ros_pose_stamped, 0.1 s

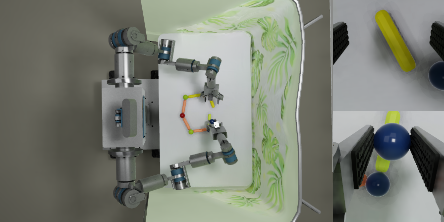R 493 -44 82, -4 34 -94, 99 14 1, 33. L 496 81 66, 17 -38 -91, -95 17 -24, 73. Camera 163 26 1991, 2 0 -100, 100 -2 2
right_pose: {position: {x: 0.4928, y: -0.0444, z: 0.0824}, orientation: {x: -0.646, y: -0.744, z: -0.117, w: 0.127}}
right_gripper: {position: 0.0330}
left_pose: {position: {x: 0.4963, y: 0.0812, z: 0.0658}, orientation: {x: 0.611, y: -0.763, z: 0.203, w: 0.054}}
left_gripper: {position: 0.0734}

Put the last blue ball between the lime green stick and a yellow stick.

right_pose: {position: {x: 0.4928, y: -0.0442, z: 0.0823}, orientation: {x: -0.646, y: -0.744, z: -0.117, w: 0.127}}
right_gripper: {position: 0.0225}
left_pose: {position: {x: 0.4988, y: 0.0790, z: 0.0673}, orientation: {x: 0.664, y: -0.716, z: 0.204, w: 0.075}}
left_gripper: {position: 0.0746}
